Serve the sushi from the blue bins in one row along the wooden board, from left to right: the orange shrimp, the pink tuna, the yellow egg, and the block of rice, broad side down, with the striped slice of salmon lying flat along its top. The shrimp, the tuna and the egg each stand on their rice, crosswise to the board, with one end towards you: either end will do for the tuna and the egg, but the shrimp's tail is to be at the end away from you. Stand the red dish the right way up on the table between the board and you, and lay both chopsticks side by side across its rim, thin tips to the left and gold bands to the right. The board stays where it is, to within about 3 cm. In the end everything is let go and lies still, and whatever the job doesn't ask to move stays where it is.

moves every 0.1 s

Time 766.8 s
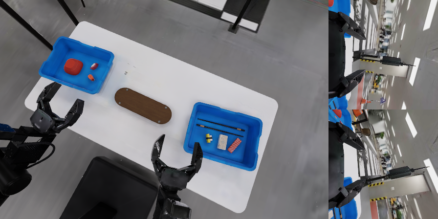C576 R514629267523498597595521478105e466625125 L425623303553487584582486445104e341627180

R509506498494496498500 L492508507495502506500
R518512496487491495500 L485515514490504511500
R525509494486490493500e555486489 L479513517489503513500e461494528
R525508495486491494500e554484493 L480513517489503513500e460493535
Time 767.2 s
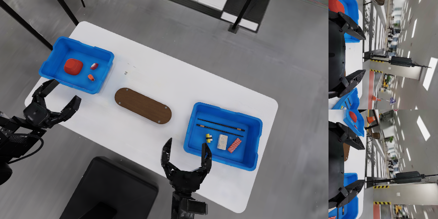C576 R520635265511515598598512487105e481622123 L419631308558509581582489443104e332625187

R524512495485491493500 L483511517491505513500
R524510495486490493500 L483510517491504512500
R525511495486490494500 L482510517491503511500
R526511495485491494500 L482509517491503511500
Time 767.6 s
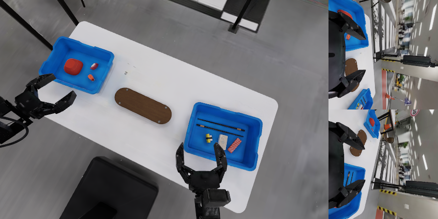C576 R529641263498536593600502501105e499614124 L413638314559533574579494439104e324624200

R526512495485491494500 L482511518491503512500
R525511496486491494500 L482509519492504512500
R525512495486491494500 L482511519491504511500
R524513495485490495500 L481512519490503511500
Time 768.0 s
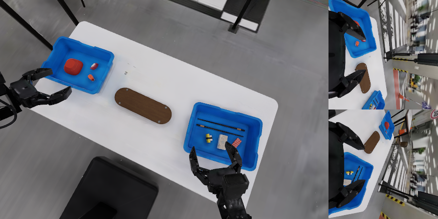C576 R538647260489555583599496516105e515604129 L406645319556553563576497435104e322623216

R525513495485491494500 L482511519490503511500
R525513496485491494500 L482511519491503511500
R524514495485490494500 L483512519491503512500
R526513495485490494500 L484514517490504512500
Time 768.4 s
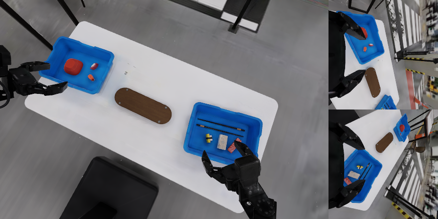C576 R548653258483573566594493532105e528593139 L398651326548571551573500432104e322617234

R524513495485491494500 L484513517490504511500e495471546
R525512496485491494500 L483514516489503511500e495467544
R524512496485490495500 L481515517489503513500
R524511497486491494500 L483514517490504512500
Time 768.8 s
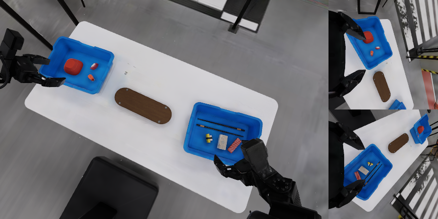C576 R558659255482588545588494547105e533589151 L391657332537586536569500427104e321606251

R513506501493495497500 L490508511495502507500
R510505501494496498500 L490508509495501506500
R514508497491494497500 L489511508493502507500e504473524
R513507499492494497500 L487508511494502508500e504471524
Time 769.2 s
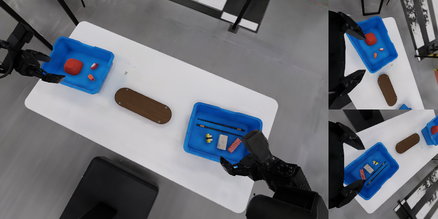C576 R563662253483593532583496555105e533589160 L387661335530592527566500425104e323597260

R509503500495497498500 L490504508497501505500
R507502500496498498500 L495504505497501504500
R507503500496497498500 L493505505496501504500
R506504500496497499500 L495504505497501504500
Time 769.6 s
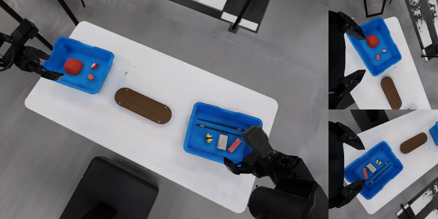C576 R566664253484596525581498559105e533589165 L384663337525595521565500424104e326591265

R506503500496497499500 L495504505498500504500
R507503500496497498500 L497504504497501503500e504485510
R507503500496497498500 L496504504497501503500e504483510
R505503500497498499500 L491503507498500504500
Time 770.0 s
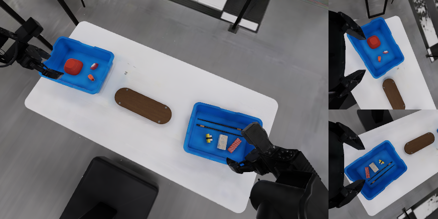C576 R569665252486597518578500562105e533589169 L382665339520596517564500423104e328587269

R503501500 L496502503
hold
hold
hold
R494504504498493495500 L506504505502507504500
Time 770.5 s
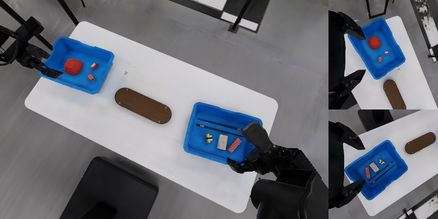C576 R569666252487598517577499564105e533589170 L382665340519597517563501422104e329586270

R488508508496487491500 L511508509503514508500
R483512511496485490500 L514511508503517509500
R485514510497486490500 L510512510504517510500
R486514509497486491487 L508514509504516510490
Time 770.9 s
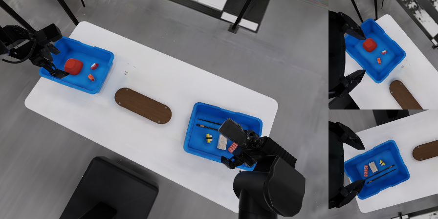C576 R564671255499599510562492578104e532591172 L387670344510598519542513410104e336583274

R487514508496487491487 L509514508504516510490
R488513508497487491476 L508515508503516510478
R487513508497487492482 L509515508503516510482
R488514507497487492477 L508515509504516510475
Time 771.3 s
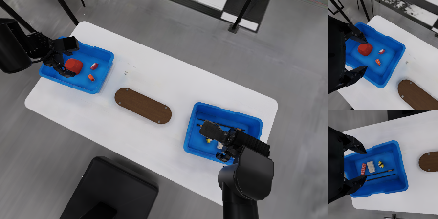C576 R560676258511599506546490588079e530593174 L391675348501597523516523404082e343583277

R487514508497487491484 L508515509504516509483
R488514507497487491483 L508515508503516509481
R487514508497487492489 L507514508503516510488
R489513507496487491492 L508514509504516510491
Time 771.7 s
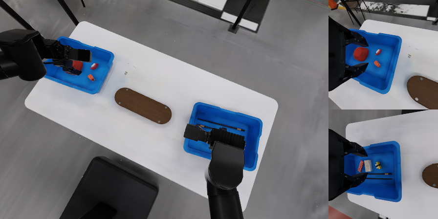C576 R557682260524597504527489596061e528595177 L395681352494596529489528405062e351584278

R488513508496487491495 L507515509504516510500
R488514508497487492500 L507515509504516510500
R489515507497488492500 L507514509504516510500
R493509504498493495500 L504508505502509506500
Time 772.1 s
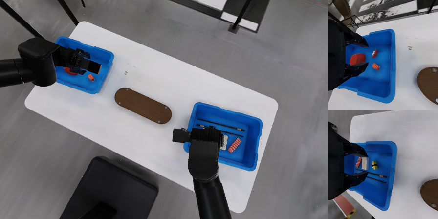C576 R553687263535594505509492599058e526598180 L399687356489593536464530412059e358586278

R493508503498494496500 L503507505501507505500
R496508504498492494500 L504507508502509506500
R493510504498492495500 L505509505502509506500
R497506502499496497500 L501506503501505504500
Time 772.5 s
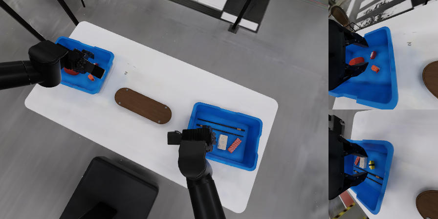C576 R551690264541591506499494600058e524599181 L401689358487591540452529417059e363587278

R498505501499496498500 L501506502501505503500
R499506502499495497500 L502506503502506503500
R498507502499495497500 L502507502501506504500
R497507502499496497500 L502507502501506504500
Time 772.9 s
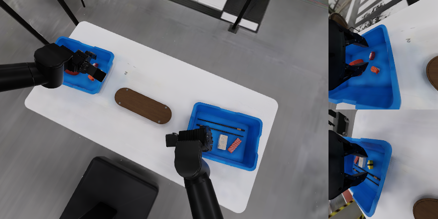C576 R551693265544589507493496600058e524600182 L402691360486589543444528422059e365588277

R498506501499496497500 L502506503501506504500
R498505501499496498500 L501506501501504502500
R499503500 L499503500
L498502499
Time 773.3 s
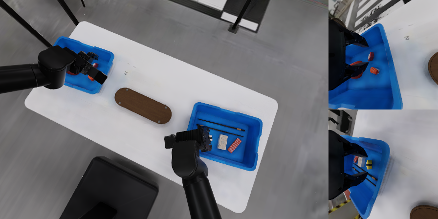C576 R550694265546588508489497599058e523601183 L403693360486589544439528426059e367589277

L498501500
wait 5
R502506500500501497500 L499507501499500501500
R504511500499501495500 L500512501
R501514498498501496500 L501513500499501501500
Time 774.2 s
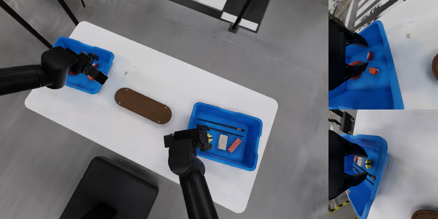C576 R551697266550586507489498599058e521602185 L403696361485589544439527426059e369591276

R502508497 L500507500
R502507498500501498500 L500505500
R503507499500501497500 L502506500499501500500
R501509498499500497500 L503508499
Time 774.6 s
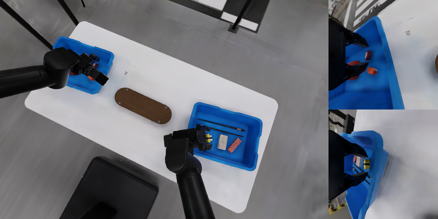C576 R552699266553585507490498599058e519604186 L402698361485589543438526426059e372593274

R502508498499500497500 L501508501499500501500
R502508497 L501508500
R500506498499501499471 L500505499499500500470
R501503498499501499471 L500502499499500500470
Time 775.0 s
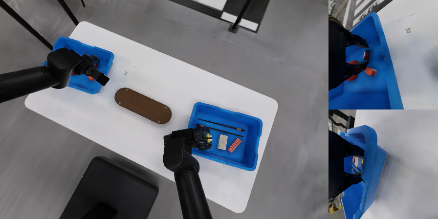C576 R552701265556583506490500599046e517605188 L402701362485589542437524426047e376595272

R500502499500500500479 L502501499500500500478
R501501498500501500487 L502501499500500500487
R501501497500501500487 L502501499500500500487
R500501498500501500487 L503501498500500500487
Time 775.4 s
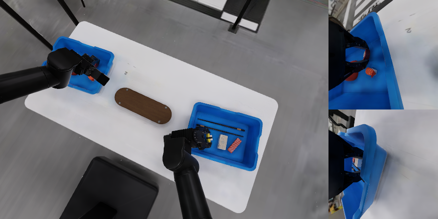C576 R552702266556583506490500599042e516606188 L402701362484589543437524426043e377596272

R500501498 L502501498
R500501498
hold
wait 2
R498484499500501505490 L502483499497499496490
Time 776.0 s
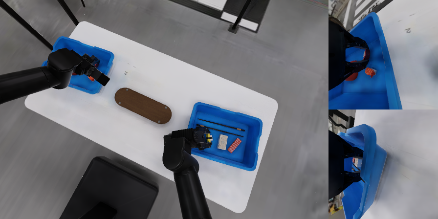C576 R552702265556583506490499600042e516606188 L402701361484589543437524426043e377596272

R497467500501503509490 L503466498494499492490
R495452510505504513490 L507452501493497487490
R488450515506505516490 L514451496492497484490
R485457516506505515490 L517458492492498485490
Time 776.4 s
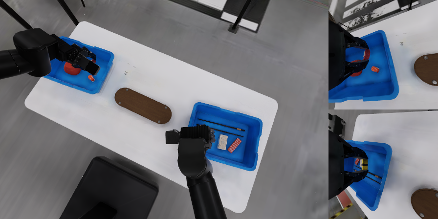C576 R548686265537593504499496600042e525598182 L405685358500596530445525420043e359583279

R481465518505504513490 L518466490493498487490
R476475517504504513490 L521476486494498488490
R474480520505504513490 L521482485494497488490
R471488520505504512490 L522489483493497488490
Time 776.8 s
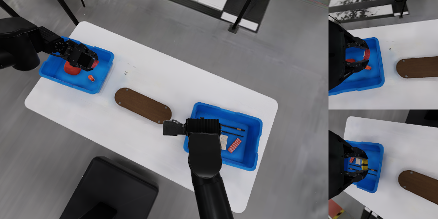C576 R537677271518598507507491599042e526596183 L414676350517597519452525416043e351579280

R470492520504504512490 L522493482493497489490
R468498519503504513490 L522499481494497489490
R471500519504505513490 L523501482494497489490
R471503518504505513490 L521504481493498489490
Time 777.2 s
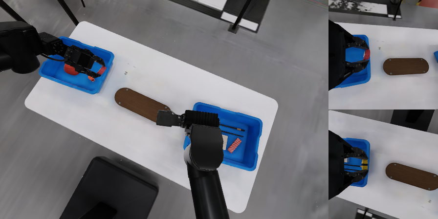C576 R524677278499599511515489598042e523599186 L425676341533594510459524412043e349582278

R471504517503505513490 L522504482493498489490
R470505517503505513490 L520507482493497489490
R471506518504505513490 L520508483494496489490e498518493
R471508517504505513490 L521509482493497490490e499519492
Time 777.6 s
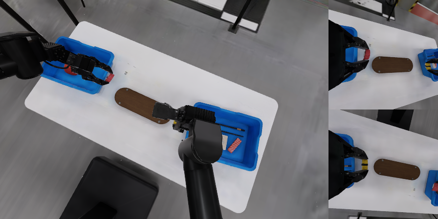C576 R512679284483597516523488597042e519602189 L433679334546589503465521409043e348586277

R471508516503504513490 L522509481493497489490
R471509517503504513490 L522510482493497489490
R472509517503505513490 L519512482493497489490
R472509516503505513490 L521511482493497489490
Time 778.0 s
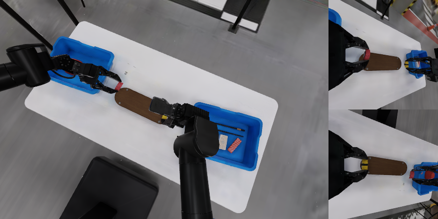C576 R498684291463590522532490594042e512606194 L444683324562578495472516405043e350595273

R472509517503505513490 L519512483493497490490
R471509516503505513490 L520511483493497490490
R472509516503505512490 L519512484493497490490
R484506510502503507490 L510508492496498494490
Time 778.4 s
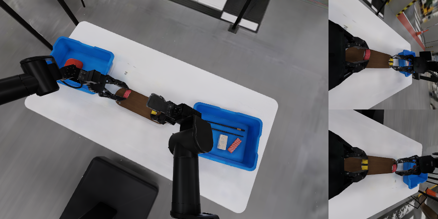C576 R486688296450582527539493592042e506609198 L453687316573568489476510403043e354602269

R487505509502502506490 L507508493497498495490
R485505511502503508490 L511505493496498494490
R483505511502503508490 L511509490496498495490
R491501509502502504490 L506505497498498497490
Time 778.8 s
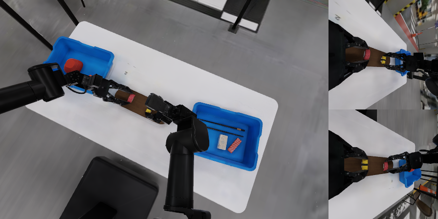C576 R480690299443576531543496590042e501610201 L457690312578561487479507403043e358606267

R494501507501501503490 L504505498498498498490
R493502508501501503490 L505505498
R494503507 L504506497499499499490
R496501507501501501490 L503505499499499498490
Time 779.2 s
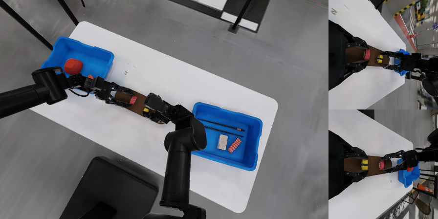C576 R477692300441574531544497590042e498610204 L460692310580559487480506402043e360608265

R496501507502501502490 L503504499
R495501506 L502505499
R496501506501501501490 L503504500499499499490
R496500506 L502503500
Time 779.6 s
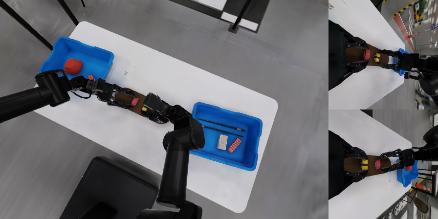C576 R475694302439572533544497590042e496609207 L461693308581557487480505402043e363609264

R499500504 L499502502
R501499502 L499500503
R501499502 L499500503
L499500503
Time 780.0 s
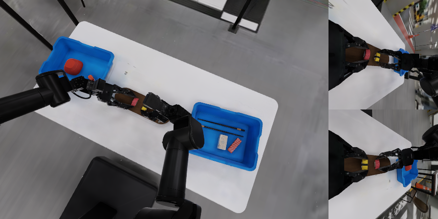C576 R475694302439572533545497589042e495609207 L461694309581557487481505402043e363610264

L500500502
hold
hold
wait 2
R500500500500500501518 L500500501500500500518
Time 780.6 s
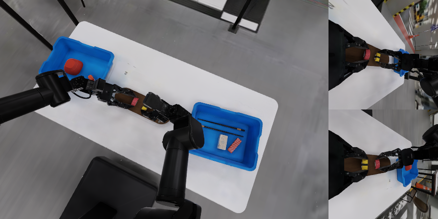C576 R475694303439572533545496589043e495609207 L461694309581557487481505402044e363610264

R500500500500500501518 L500500501500500500518
R500496500500500500515 L499497500500500500515
R499492501500500500506 L500493500500500500506
R504480497499504500500 L496485503502502502500
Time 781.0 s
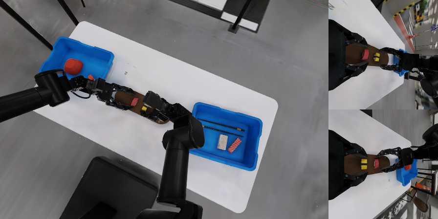C576 R476691303440573534546497589058e497610205 L461692309581558487480505402059e361608265

R509468494497508500500 L493477504503503504500
R514467491498509500500 L490476507505504505500
R517473490498510500500e523501472 L489479506505505506500
R525484486497511499500e521499475 L484484508504505507500
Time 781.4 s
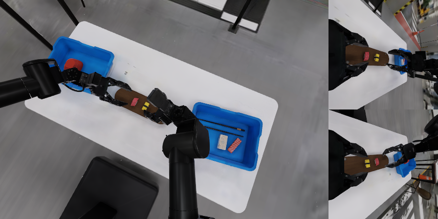C576 R483679299447575539559500581058e507612192 L456684312575565486475509404059e352602269

R528489485497510498500 L482486510505505507500
R528493485497511499500 L480490512505505507500
R530494486497511499500 L479492512505505507500
R530496485496511499500 L478494513505504508495
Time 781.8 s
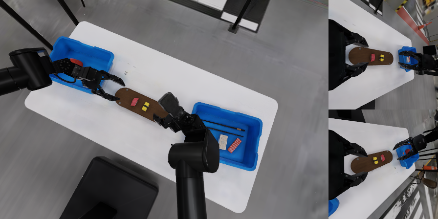C576 R496676293455579543571502570058e512612184 L448680317566574486467513407059e348595272

R532498485496511499500 L478495513505504508495
R531499485497511500500 L478496513505505507493
R532500485497512500500 L477497513505505507495
R532501485497512499500 L477498513505504508493
